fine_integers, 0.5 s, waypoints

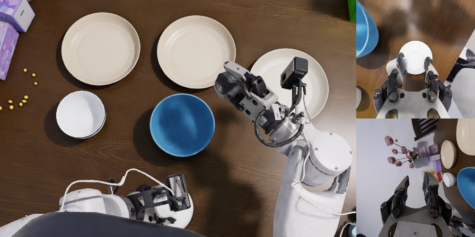R 498 -79 236, 62 78 -3, -24 15 -96, 36. L 230 -2 68, 23 -52 -82, -92 -40 0, 47. Camera 189 -35 1025, 25 4 -97, 16 -99 0
49808,-7922,23636,-14309,7402,-3055,3605,22980,-170,6757,22794,-14892,7185,4711

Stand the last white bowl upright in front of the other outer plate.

49782,-7917,23609,-14313,7408,-3046,3656,22989,-249,10709,22761,-14881,7086,295
